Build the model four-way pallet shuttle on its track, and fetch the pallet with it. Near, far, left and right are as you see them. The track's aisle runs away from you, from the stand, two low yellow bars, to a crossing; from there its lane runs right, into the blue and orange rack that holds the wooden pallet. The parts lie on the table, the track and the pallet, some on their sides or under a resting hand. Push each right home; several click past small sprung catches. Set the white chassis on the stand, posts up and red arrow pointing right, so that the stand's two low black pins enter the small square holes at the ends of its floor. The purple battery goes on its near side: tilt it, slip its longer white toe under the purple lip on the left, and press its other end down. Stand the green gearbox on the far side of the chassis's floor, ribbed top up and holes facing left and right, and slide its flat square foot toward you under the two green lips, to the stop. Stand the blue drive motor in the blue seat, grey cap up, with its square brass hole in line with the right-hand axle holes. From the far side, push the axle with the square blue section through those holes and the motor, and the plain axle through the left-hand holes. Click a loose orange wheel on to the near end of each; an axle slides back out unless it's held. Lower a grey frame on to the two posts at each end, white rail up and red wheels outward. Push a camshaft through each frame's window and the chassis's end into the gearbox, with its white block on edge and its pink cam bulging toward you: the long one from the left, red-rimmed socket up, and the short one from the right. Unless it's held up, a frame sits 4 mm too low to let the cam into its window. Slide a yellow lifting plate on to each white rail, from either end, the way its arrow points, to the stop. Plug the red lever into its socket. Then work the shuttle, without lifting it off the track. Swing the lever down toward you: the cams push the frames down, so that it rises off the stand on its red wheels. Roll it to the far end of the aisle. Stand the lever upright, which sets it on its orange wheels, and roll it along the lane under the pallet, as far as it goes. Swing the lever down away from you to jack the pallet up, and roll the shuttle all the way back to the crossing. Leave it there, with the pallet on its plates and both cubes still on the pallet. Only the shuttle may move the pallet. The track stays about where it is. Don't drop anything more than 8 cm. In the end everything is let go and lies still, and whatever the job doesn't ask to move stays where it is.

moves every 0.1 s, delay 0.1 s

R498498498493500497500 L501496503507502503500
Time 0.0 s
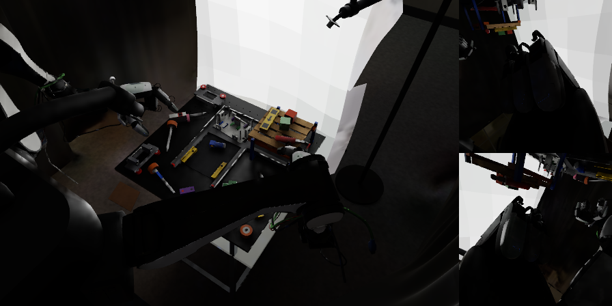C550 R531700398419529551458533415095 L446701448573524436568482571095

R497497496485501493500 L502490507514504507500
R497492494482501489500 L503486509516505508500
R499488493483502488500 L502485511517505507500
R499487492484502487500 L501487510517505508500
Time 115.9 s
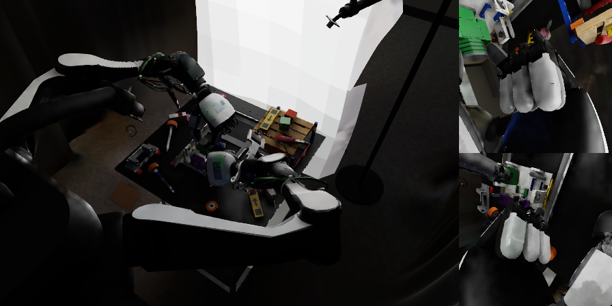C550 R503716410514596523597492476080 L481709433456566439585509449025

L506505500497500501490
L505504500497500501490
L504502499
L503500498
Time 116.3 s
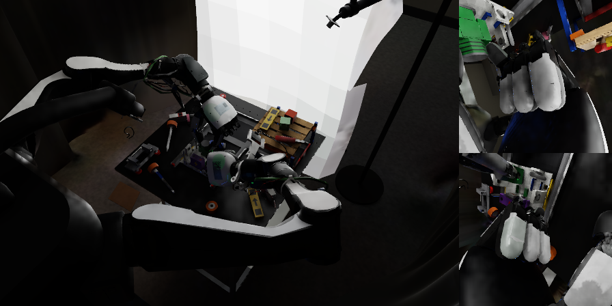C550 R503716410514596523597492476080 L482711433455565438585509448025

L502499498
L502498499
L502498499
L501499499
L501499499
L502498500
L502498500
L502498499
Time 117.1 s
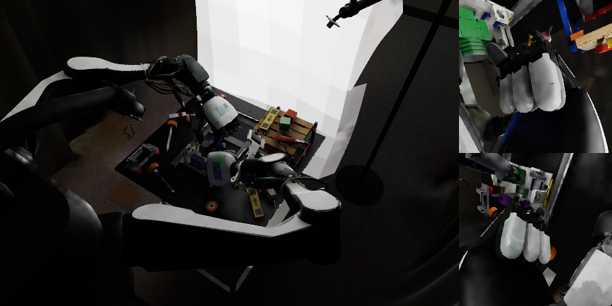C550 R503716410514596523597492476080 L482711433455564438585509448025

L502498499
L502498499
L502498499
L502498499
L502498499
L502498499
L502498499
L502498499
L502498499
L501499499
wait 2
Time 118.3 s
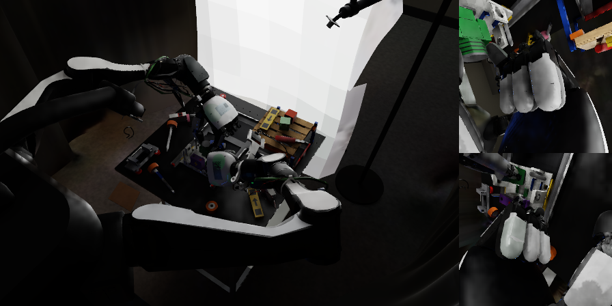C550 R503716410514596523597492476080 L483711433455564438585509448025

hold
L502502501
L504504502499500498490
L503506501
L501506499
L498505497
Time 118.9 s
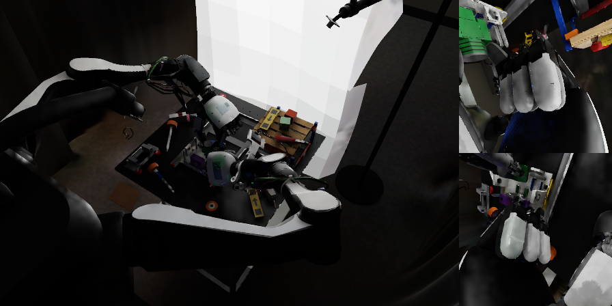C550 R503716410514596523597492476080 L484712433457565437585506448025

L498503496
L498502498
hold
hold
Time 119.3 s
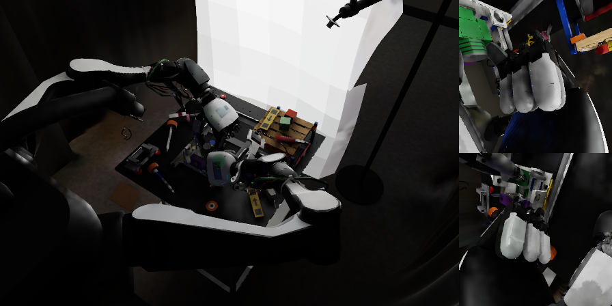C550 R503716410514596523597492476080 L483713432456564437585507448025

hold
L498501501
L498502501501501501490
hold
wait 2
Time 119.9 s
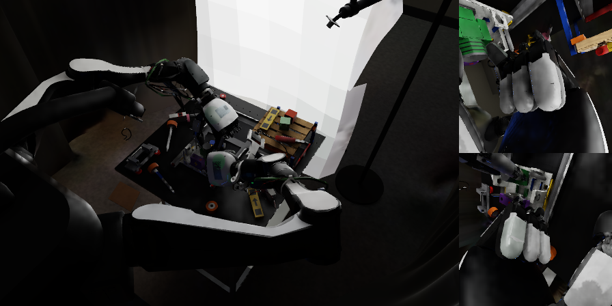C550 R503716410514596523597492476080 L483714433456565438585507448025

hold
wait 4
L498500497
L497501495499500500490
L496500494
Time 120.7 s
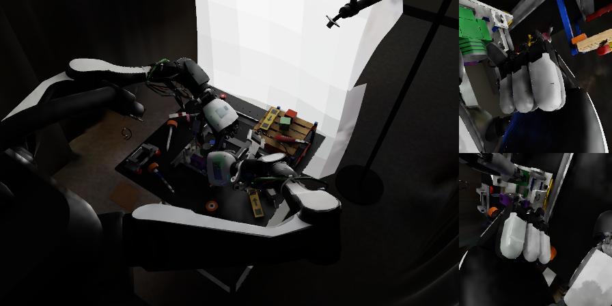C550 R503716410514596523597492476080 L483714432456565438584507447025

L495500494
L494500494
L494500494
L494500494
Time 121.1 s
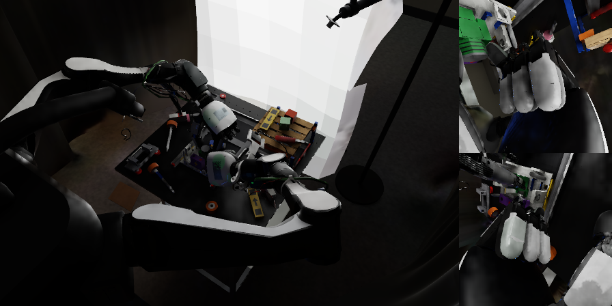C550 R503716410514596523597492476080 L482714430456565438585507447025

L494500493
L494500493
L495500493
L496500496
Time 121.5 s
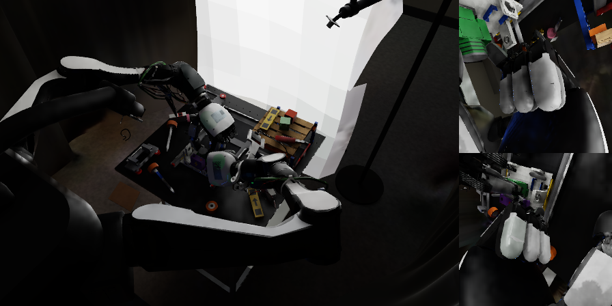C550 R503716410514596523597492476080 L480714428456565438585507447025

L497500497
L497500498
L497500497
L497500497
L498500497
L498500497
L497500497
L497500497
L497500497
L498500497
L498500497
L498500497
L497500498
L497500498
L497500498
L498500497
L498500497
L498500498
L498500498
L497500498
L497500498
L498500498
L498500497
L498500497
L499500500
L501499503
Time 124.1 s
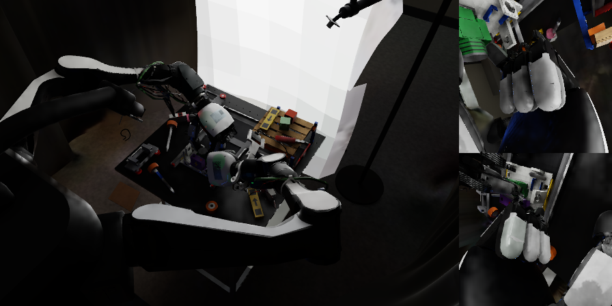C550 R503716410514596523597492476080 L480713428457565438585507448025

L500499503499501500514
L501499501500500500514
L500499501500500500511
L501499502500500499507
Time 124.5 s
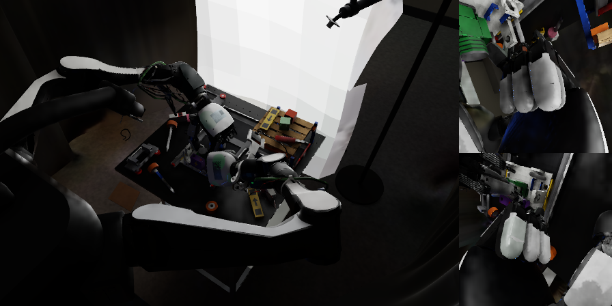C550 R503716410514596523597492476080 L480713427455564438584507446028

L502500503501499499506
L502500503501499499505
L502500503501499499505
L505493506501499499505
L507486509500499499505
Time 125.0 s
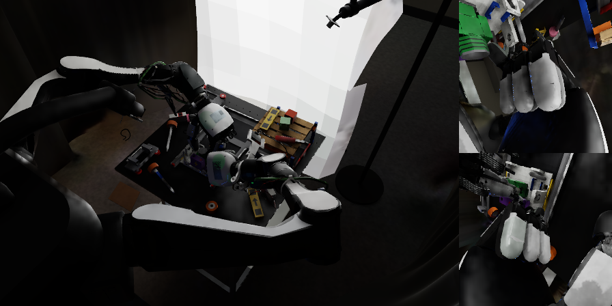C550 R503716410514596523597492476080 L479713427454564438584507446030

L509481511
L510480512
L507488508
L504496505
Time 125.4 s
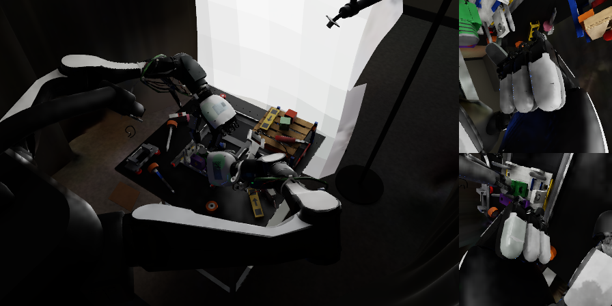C550 R503716410514596523597492476080 L482706430455564438584506446030

L502499503
L502500503
L502500503
L502500503
L502500502
L502500503
L502500503
L502500502
L502500503
L502500502
L502500502
L501500503
L501500503
L502500503
L502500503
L502500503
L502500503
L501500503
L501500502
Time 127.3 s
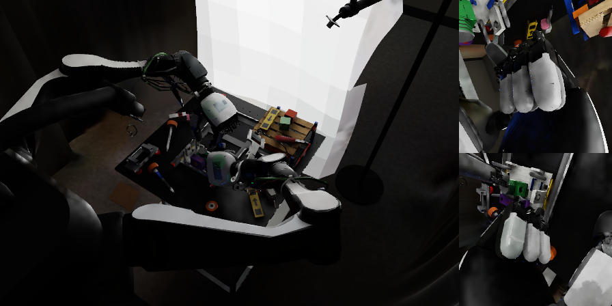C550 R503716410514596523597492476080 L482706430455564438584506446031

L502500502
L502500503
L501500503
L501500503
R500489502502504501500 L489498511
R499477505503508503500 L477495519
R499475505504509504500 L474494521
R500475506504510504496 L473494524501497500500
R501474506503511504500 L471493524
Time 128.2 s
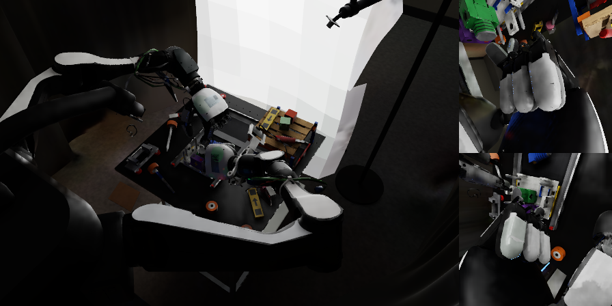C550 R503709411512596524594497465080 L473705436455563437584506446031

R500474507504511504500 L471493523
R500475508504511505494 L470493524
R500476507503512506494 L469493525
R500477507504511506500 L471493525
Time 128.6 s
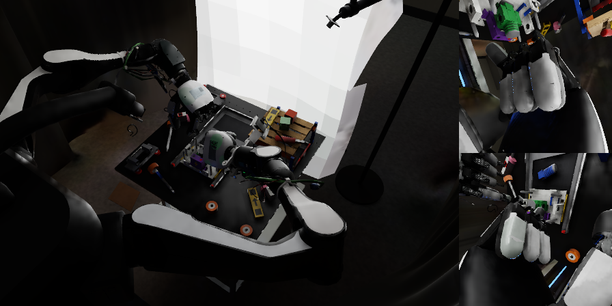C550 R502700415509596526587505451077 L462703443454563438583506445031

R499476508504513508494 L483495517
R499474510503515510495 L494498509
R498474511502516512492 L501499504
R498475512502516512493 L502499503
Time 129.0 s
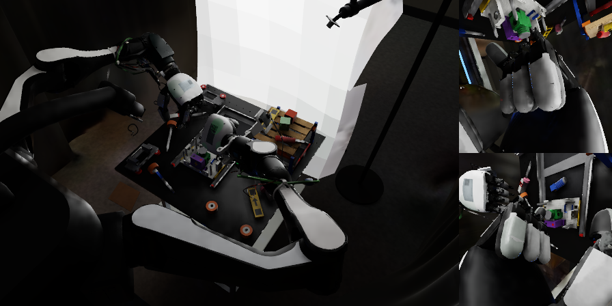C550 R502691418502596529575518436071 L457702447455563437584507447031

R498479512501515512491 L502499502
R497482512500514512493 L502499502
R497486512499514513491 L502500502
R495488513499513513493 L502500503
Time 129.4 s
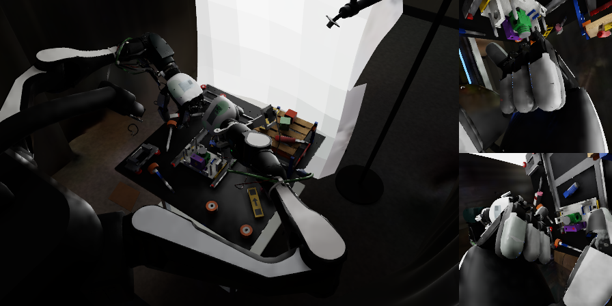C550 R502684423491595529555528422062 L457702447455563437584507446031

R494492513497513514491 L502499503
R493495513495513514493 L502499503
R494499513495511512492 L502500502
R495501512495510510494 L502500502
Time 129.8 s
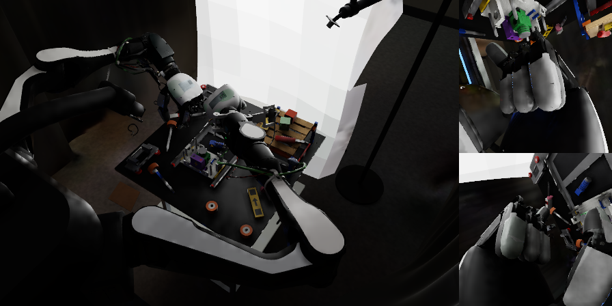C550 R500682427479594526535532412053 L457702447455563437584507446031

R495504512493511511495 L502499503
R494506512492511512500 L502499503
R494510512492512512500 L502500502
R494512513491512511500 L502499502
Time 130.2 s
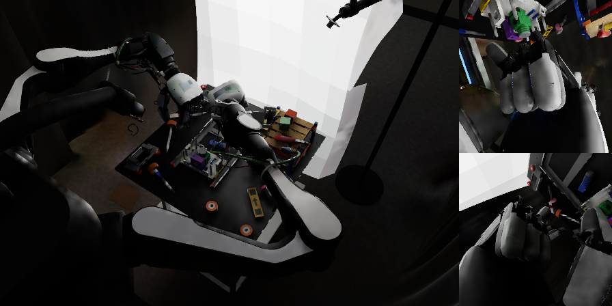C550 R499685431466592521514527405050 L457702447455563437584507446031

R496515514491512509500 L502499502
R494517513490512510500 L502500503
R494519513489512508500 L502500503
R493522512488512509500 L502500503
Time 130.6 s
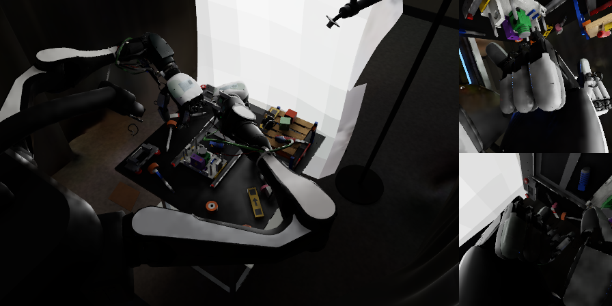C550 R499691435459590516494514401050 L457702447455563437584507446031

R492525512488513508500 L502499502
R493527512488513507500 L502499502
R493530511488512506500 L502500502
R492532510488512506500 L502500503
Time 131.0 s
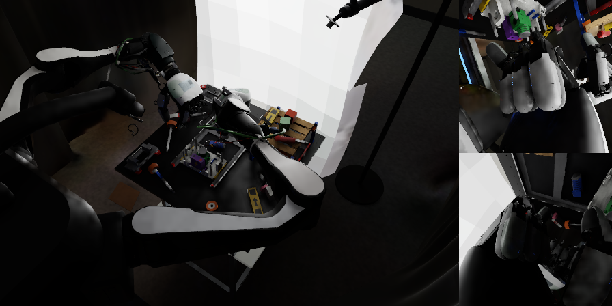C550 R498701439451587510474497403050 L457702447455563437584507446031

R493521507492507503500 L502500503
R494517504496502501500 L502499503
R495518502 L502499502
R498515501 L502500502
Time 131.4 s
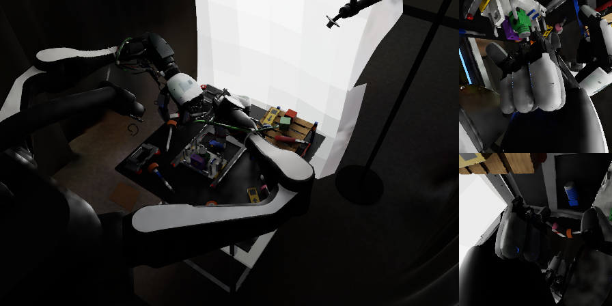C550 R497709441449586507468489406050 L457702447455563437584507446031

R499514500 L502500502
R499513501 L502499503
R499513501 L502499503
R499509500 L502500502
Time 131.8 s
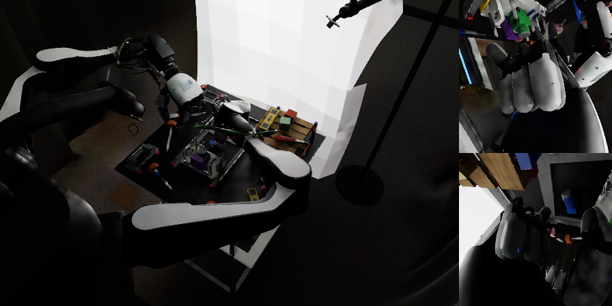C550 R497714441449586507468488406050 L457702447455563437584507446031

R499507501 L502500502
R499506501 L502499503
R499508500 L502499503
R499508500 L502500502
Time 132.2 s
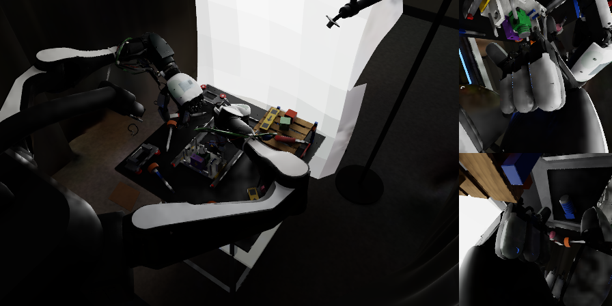C550 R497717441449586507468488406050 L457702447455563437584507446031

R499508500 L502499502
R499507501 L502500502
R498504501 L502500503
R498501501 L502499503
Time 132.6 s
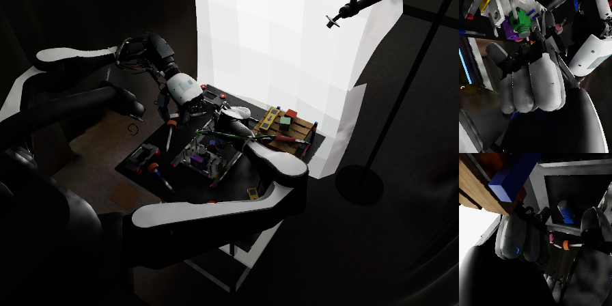C550 R497719441449586507468488406050 L457702447455563437584507446031

L502499503
L502500502
L502500502
L502500502
L502499503
L502499503
L501500502
L502500502
L501500502
L501500501
L501499502
L501499502
L501500502
L502500501
L502500501
L501499502
L501499502
hold
L501500501
L501500502
L501500502
L501499502
L501499501
R499502502499502500475 L501500501
R498504504499502500475 L501500502
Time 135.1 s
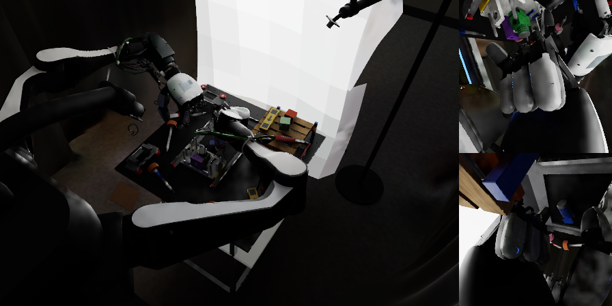C550 R497720441449586507468488406042 L457702447455563437584507446031

R497504504500502500482 L501500502
R496504504500501500494 L501500502
R496506504 L501499502
R497505504499501500500 L501499501
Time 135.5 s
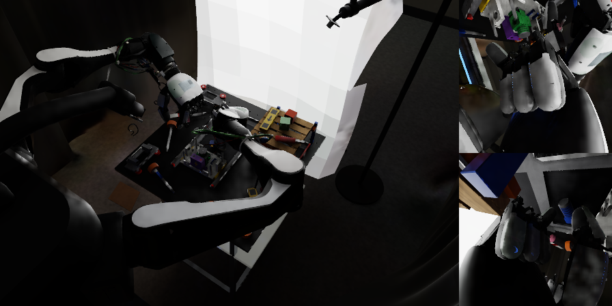C550 R496721443449586508466488407025 L457702447455563437584507446031

R496505503 L501500501
R496506503499502500500
R497506502
R497506501
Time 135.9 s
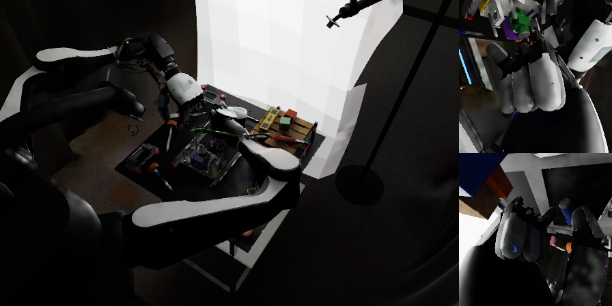C550 R494723445449585508464487407025 L457701447455564437584507446031

R497507500
R497507500
R498508499
R499508499
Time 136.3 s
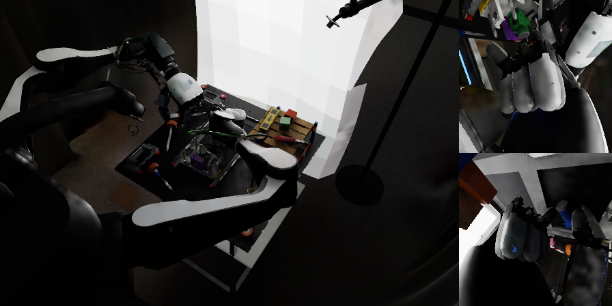C550 R493725445449585508464487408025 L457702447455564437584507447031

R499507499
R500500500
R500500500
hold
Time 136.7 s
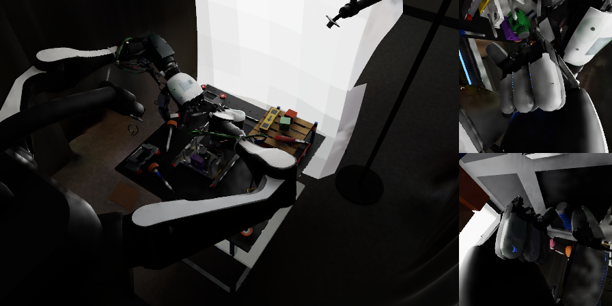C550 R493725445449586508464487408025 L457702447455564437584507447031

hold
hold
hold
R500500500501500500476
R500500500501500500476
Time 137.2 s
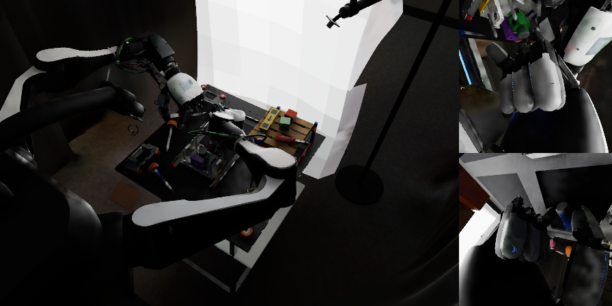C550 R493725445449585509464487408015 L457702447455564437584507447031

R501501499500500500488
R501501499500500500488
R501501499500500500488
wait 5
R499487499
R498472499
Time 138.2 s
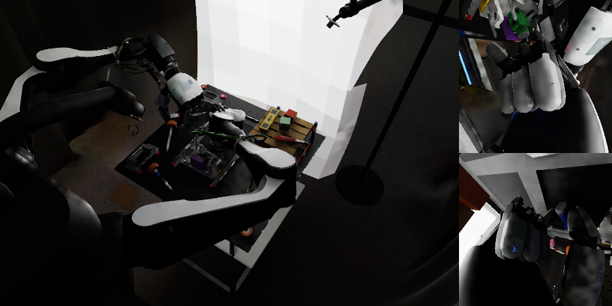C550 R493725445449586508464487407015 L457702447455564437584507447031

R498476501
R501486503
R502497501
R502499500
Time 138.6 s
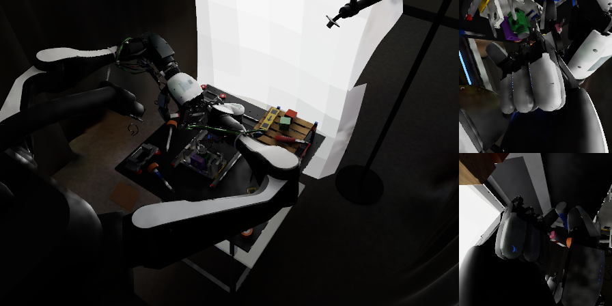C550 R492719445448585509464488407015 L457702447455564437584507447031

hold
R501498501
R501498501
R501498501
R501498501
R501498501
R501498501
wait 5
R497486495501498495490 L489496496
R495472490503495490490 L478492492
R493466490504494490490 L472491492
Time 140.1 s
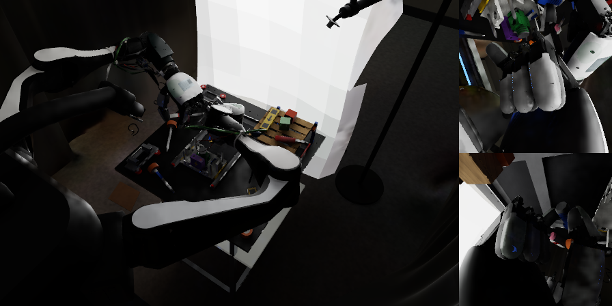C550 R492715443455589508466491407015 L455700446456564437584506447031

R493467488505494488490 L467491492
R495469485505494486490 L464490490
R496478488504495490490 L472492492
R493484487504494489490 L485496497
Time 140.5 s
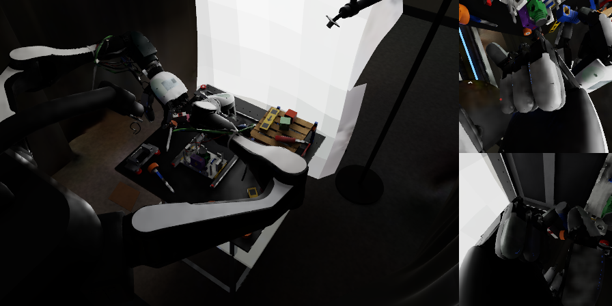C550 R489703438468594510474501403015 L443697443456564437584506447031

R495486484505493485490 L495499500
R492489481505492483490
R490493481505491483490
R490497480505491483490
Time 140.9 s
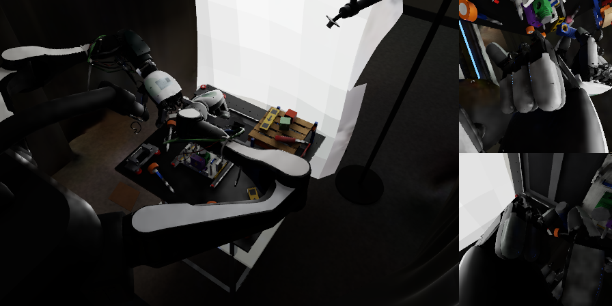C550 R487698432489598515485513402015 L442696443456564437585506447031

R490499481506491483490
R490500481506491483490
R490501481505491483490
R488501481505491483490
